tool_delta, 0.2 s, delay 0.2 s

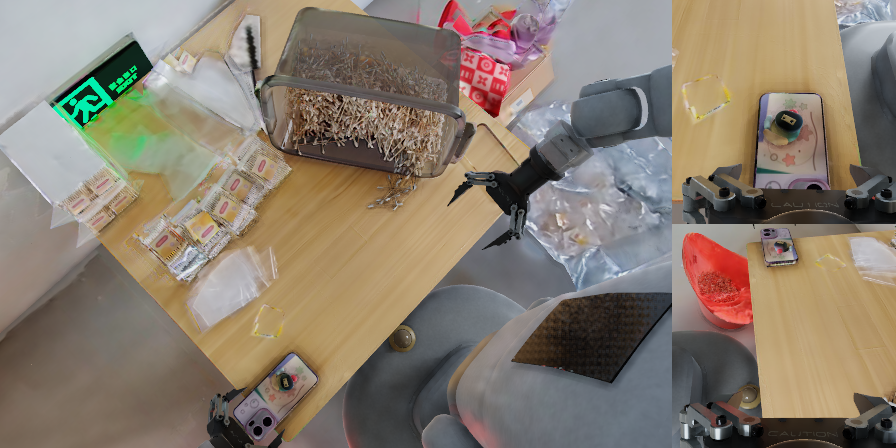R 236 883 230, -58 70 -41, -58 0 81, 100. L -128 950 -88, 41 82 40, 71 -1 -70, 99. Camera 994, 0 97 26, 100 0 0

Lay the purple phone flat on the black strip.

R500500500500500500501 L507499479500500500501
